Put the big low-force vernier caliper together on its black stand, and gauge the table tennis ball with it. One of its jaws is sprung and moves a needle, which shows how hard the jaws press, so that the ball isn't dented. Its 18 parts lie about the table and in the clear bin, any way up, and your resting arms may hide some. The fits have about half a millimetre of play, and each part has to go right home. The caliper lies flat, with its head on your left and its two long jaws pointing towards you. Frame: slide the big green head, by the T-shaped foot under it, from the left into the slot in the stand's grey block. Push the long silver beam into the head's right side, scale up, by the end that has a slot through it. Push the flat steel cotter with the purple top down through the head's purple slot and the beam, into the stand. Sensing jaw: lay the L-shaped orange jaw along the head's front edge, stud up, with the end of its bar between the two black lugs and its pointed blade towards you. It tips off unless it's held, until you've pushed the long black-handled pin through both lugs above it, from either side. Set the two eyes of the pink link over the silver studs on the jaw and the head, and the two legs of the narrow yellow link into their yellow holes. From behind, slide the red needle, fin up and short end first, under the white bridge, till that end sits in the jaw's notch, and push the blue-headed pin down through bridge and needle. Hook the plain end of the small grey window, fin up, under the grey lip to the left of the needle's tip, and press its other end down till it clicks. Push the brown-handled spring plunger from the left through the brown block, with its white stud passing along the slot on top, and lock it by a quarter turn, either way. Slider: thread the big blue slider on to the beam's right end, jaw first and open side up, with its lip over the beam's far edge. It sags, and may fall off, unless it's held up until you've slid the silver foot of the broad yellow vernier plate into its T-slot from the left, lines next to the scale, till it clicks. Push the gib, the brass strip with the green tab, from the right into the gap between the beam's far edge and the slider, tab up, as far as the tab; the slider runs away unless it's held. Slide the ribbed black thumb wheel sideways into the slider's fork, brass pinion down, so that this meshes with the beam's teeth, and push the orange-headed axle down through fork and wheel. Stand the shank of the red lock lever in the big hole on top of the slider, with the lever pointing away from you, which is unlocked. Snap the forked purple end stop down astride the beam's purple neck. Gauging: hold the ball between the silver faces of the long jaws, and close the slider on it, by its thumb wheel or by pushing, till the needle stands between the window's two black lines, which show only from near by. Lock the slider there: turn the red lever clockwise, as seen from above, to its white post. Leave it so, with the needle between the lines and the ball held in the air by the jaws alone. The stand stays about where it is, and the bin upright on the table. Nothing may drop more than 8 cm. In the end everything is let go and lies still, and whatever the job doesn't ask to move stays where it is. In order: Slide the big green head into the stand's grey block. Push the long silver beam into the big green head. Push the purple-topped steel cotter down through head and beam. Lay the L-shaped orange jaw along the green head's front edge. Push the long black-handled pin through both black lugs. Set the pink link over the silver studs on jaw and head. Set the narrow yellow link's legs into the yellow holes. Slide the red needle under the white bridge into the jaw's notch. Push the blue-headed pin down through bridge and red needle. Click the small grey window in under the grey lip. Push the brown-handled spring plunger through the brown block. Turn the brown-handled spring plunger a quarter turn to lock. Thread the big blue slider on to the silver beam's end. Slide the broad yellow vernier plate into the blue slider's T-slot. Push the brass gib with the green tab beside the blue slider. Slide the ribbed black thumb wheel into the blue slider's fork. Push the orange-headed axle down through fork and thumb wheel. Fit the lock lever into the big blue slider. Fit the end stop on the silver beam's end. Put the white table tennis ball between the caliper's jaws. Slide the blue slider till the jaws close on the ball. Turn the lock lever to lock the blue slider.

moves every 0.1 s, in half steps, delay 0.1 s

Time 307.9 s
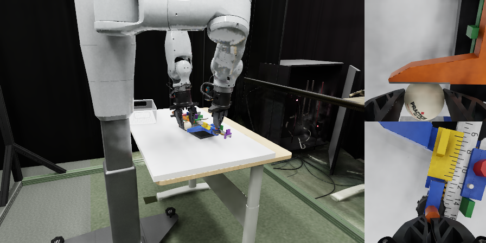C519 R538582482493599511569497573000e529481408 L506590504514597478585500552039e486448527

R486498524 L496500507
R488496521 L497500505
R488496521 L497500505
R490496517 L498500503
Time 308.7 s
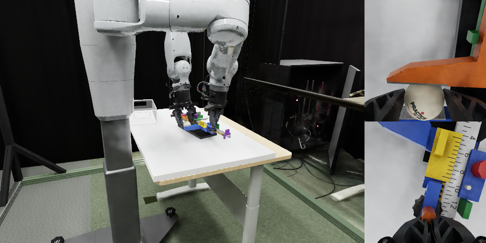C519 R535582487493599511569497573000e529481412 L505590505514597478585500553039e486448528

R496496507
R496496507
R496496507
R497496505
R497498505
R497498505
R497496505
R497496505
R496496507 L499500502
R496496507
R496496507
R497496505
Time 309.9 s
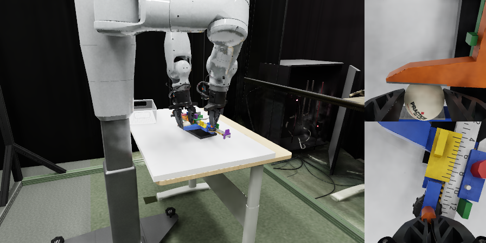C519 R535582487493599511569497573000e529481412 L505590505514597478585500553039e486448528

R497496505
R498498503
R498498503
R498498503
R498498503
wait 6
L500500500500500500514
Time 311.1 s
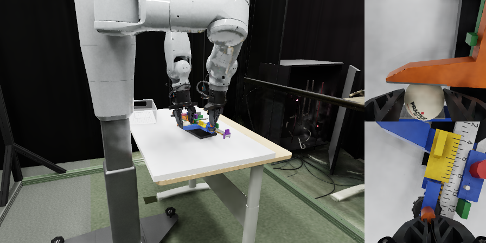C519 R534582488493599511569497573000e529481412 L505590505514597478585500553039e486448528

R501500498
L500502500500500500509
hold
L499500497
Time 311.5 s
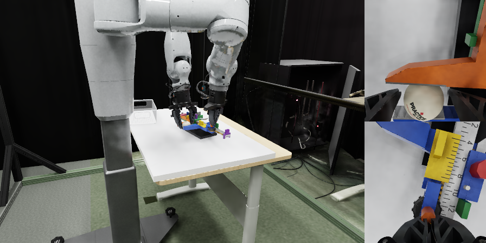C519 R534582488493599511569497573000e529481412 L505590505514597478585500553052e486448528

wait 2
L496484502
L494466506
L502434513497496501500
L505412519497490501500
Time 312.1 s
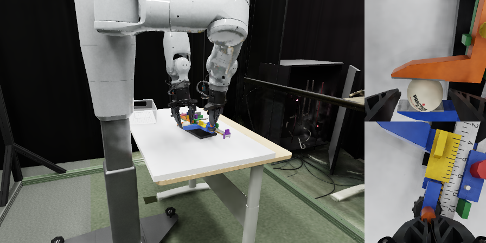C519 R534582488493599512569497573000e529481412 L504585506513597478585501553052e483444529

L518418532495478501500
L524436538490472505500
L537466559487456511500
L550488577483442513500
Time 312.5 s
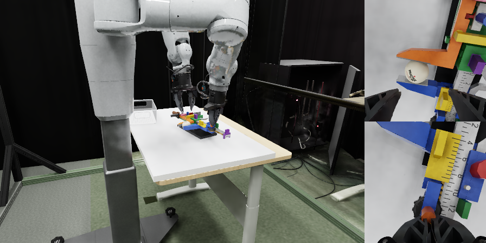C519 R534582488493599512569497573000e529481412 L507571513513596474574508567052e474433534

L545500573483446513500
L538504565486454512500
L527508544490468508500
L517510529492480505500
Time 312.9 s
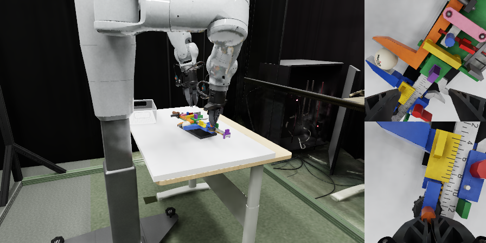C519 R534582488493599512569497573000e529481412 L515570526515594469544522587052e471437544

L507508511496492502500
L504504505e505502496
hold
hold
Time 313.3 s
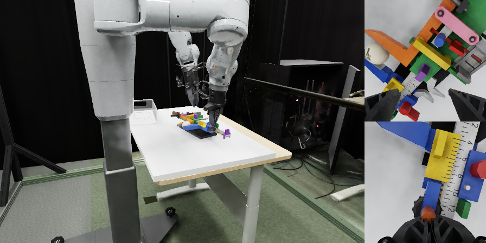C519 R534582488493599512569497573000e529481412 L516571529515593467538525589052e472439546

hold
hold
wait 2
R502490497
R505480491
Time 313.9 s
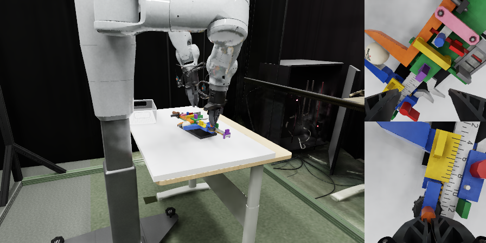C519 R534582488493599512569497573000e529481412 L516571529515593467538525589052e472439546

R505468499499494497500
R504462509500486496500
R502476527499466490500
R505492538498450485500
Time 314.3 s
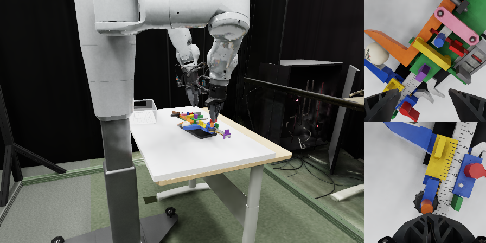C519 R535576488494599511562495578000e529477412 L516571529515593467538525589052e472439546

R504500544496440484500
R507500546497436482500e497498552
R506500548497436482500e495502551
R500500551496436484500
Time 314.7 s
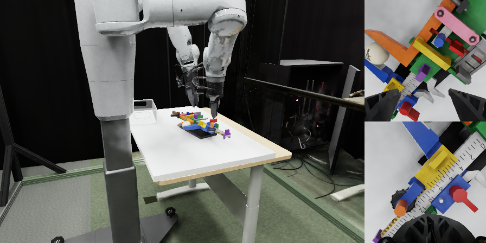C519 R536575498502600508520492598000e529475423 L516571529515593467538525589052e472439546

R502500550495436481500
R505500550497436482500
R504500544498442485500e491502534
R505500538498450485500e493506526
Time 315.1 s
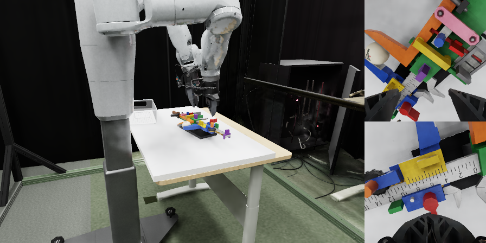C519 R537575508511599509472495596000e527473433 L516571529515593467538525589052e472439546

R499506532499462490500
R498510527500472493500
R500518512499486495500
R499524502
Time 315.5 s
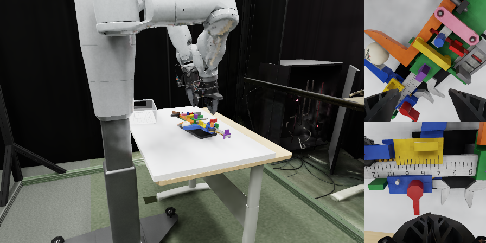C519 R537576514516598511448499585000e526474437 L516571529515593467538525589052e472439546

R498518499
R498508499
hold
hold
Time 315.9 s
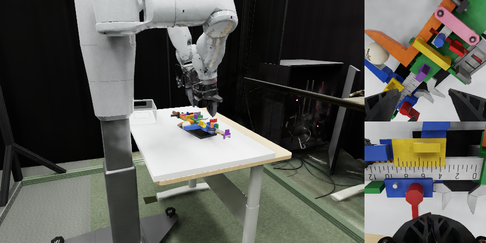C519 R537578514517598511447499585000e526475438 L516571529515593467538525589052e472439546

R499508502
R500516500502500501500
R502520497
R505520491
R508512486
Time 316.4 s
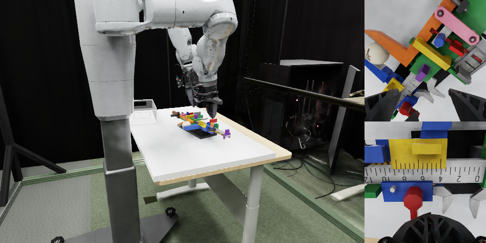C519 R537581514516598512447498585000e526476438 L516571529515593467538525589052e472439546

R511506481
R511502481
R511500481
R510500480
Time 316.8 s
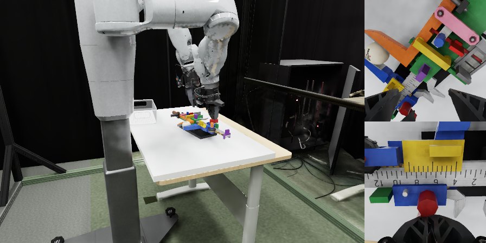C519 R539582510516598512447498585000e527477435 L516571529515593467538525589052e472439546

R508500479
R503500479
R499498478e507502474
R495500478e507504474
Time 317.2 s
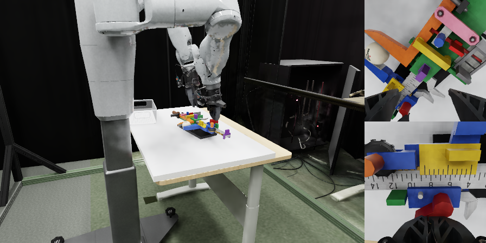C519 R540582506517598512447498585000e527476432 L516571529515593467538525589052e472439546

R490504482
R488504486
R488502488
R492502490
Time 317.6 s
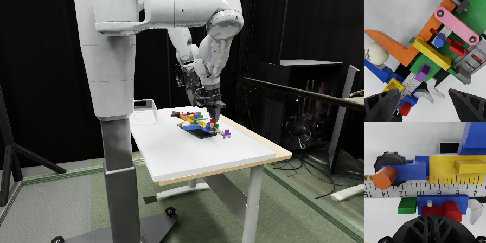C519 R539582503516598512448498585000e528476428 L516571529515593467538525589052e472439546

R494502494
R496502495
R496502495
R498502496
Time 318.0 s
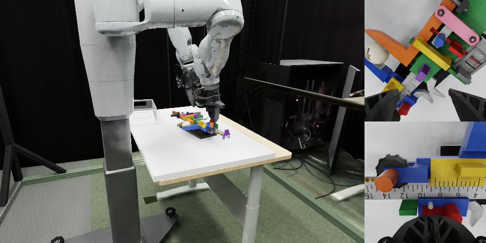C519 R538582503517598512448498585000e528476428 L516571529515593467538525589052e472439546

R498502496
R498502496
R498502496
R498502496
R497502498
R497502498
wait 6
R500488500
R504474500
R498440499
